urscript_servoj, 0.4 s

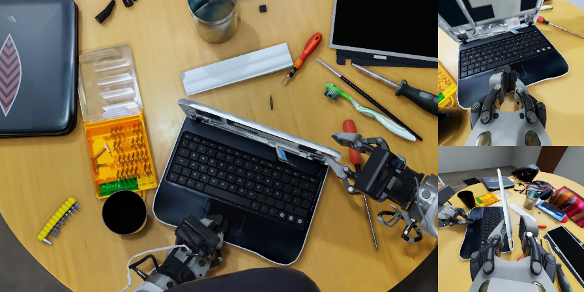R joints -126 -44 114 -125 -56 -34 2, 353 -236 212, 70 69 -20, 71 -68 15, 27. L joints 110 -86 -64 -108 106 -24 -9, 291 -40 43, 59 -71 -39, -78 -63 -4, 0. Camera 177 -14 1248, 21 -5 -98, -22 -97 0
servoj([-2.1986, -0.7725, 1.9853, -2.1872, -0.9705, -0.5993, 0.0376]) # right
rq_move(197) # right
servoj([1.9276, -1.4947, -1.1232, -1.8850, 1.8440, -0.4251, -0.1639]) # left
rq_move(255) # left

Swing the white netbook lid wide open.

servoj([-2.0074, -0.5825, 1.8959, -2.0109, -0.5058, -0.5640, 0.2832]) # right
